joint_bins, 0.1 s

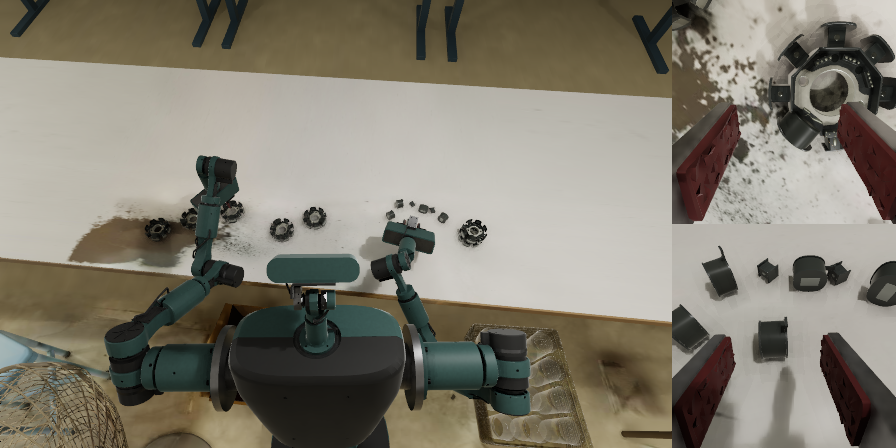R joints 136 -113 58 100 -45 -94 -144, 480 -284 69, 74 -24 -63, -30 -95 1, 40. L joints -160 -107 97 -77 14 122 -58, 547 356 68, 7 8 -99, 75 -66 0, 44. Camera -111 -43 1155, 48 1 -88, -1 -100 -1

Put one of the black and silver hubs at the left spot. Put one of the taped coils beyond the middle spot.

129 128 130 117 126 133 138 118 131 128 128 131 128 122 126 128
